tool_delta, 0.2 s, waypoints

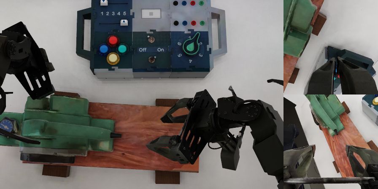R 37 670 42, -70 71 -8, 42 50 76, 69. L -206 702 186, 9 99 11, -40 -6 91, 0. Camera 907, 0 98 17, 100 0 0

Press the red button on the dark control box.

R471520481506506517501 L456507499495495490500
